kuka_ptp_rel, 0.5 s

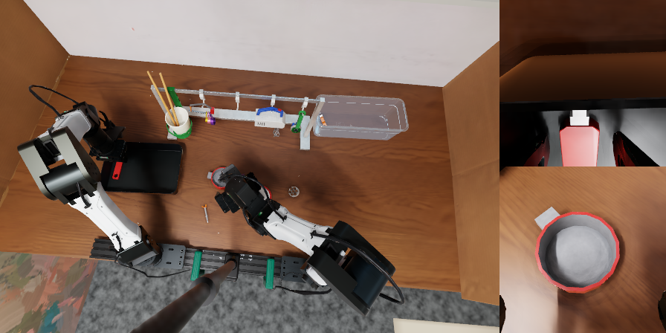R joints 56 87 32 9 8 9, 235 29 69, 52 47 -71, 67 -74 -1, 93. L joints 32 122 83 -56 -2 30, 307 450 18, -8 -1 -100, 3 -100 1, 39. Camera 17 -44 871, 34 2 -94, 10 -100 1

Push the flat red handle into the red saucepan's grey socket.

R: PTP_REL {A1 0.25, A2 0.00, A3 -0.09, A4 0.12, A5 -0.10, A6 0.20}
R: GRIP(93.8)
L: PTP_REL {A1 0.02, A2 -0.12, A3 0.19, A4 -0.09, A5 0.00, A6 0.13}
L: GRIP(38.2)
